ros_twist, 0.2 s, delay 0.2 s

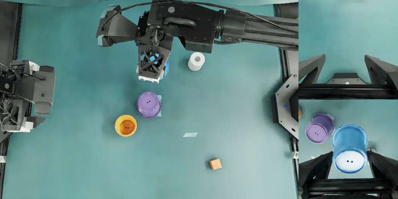R 99 -15 175, 0 -1 -100, 97 -23 0, 55. L -7 255 168, -1 -24 -97, -100 3 0, 65. Camera -133 4 790, 21 -1 -98, -1 -100 0

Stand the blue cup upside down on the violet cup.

right_twist: {linear: {x: -0.098, y: 0.011, z: -0.013}, angular: {x: 0.00, y: 0.00, z: 0.21}}
right_gripper: {position: 0.043}
left_twist: {linear: {x: 0.000, y: 0.000, z: 0.000}, angular: {x: 0.00, y: 0.00, z: 0.00}}
left_gripper: {position: 0.066}
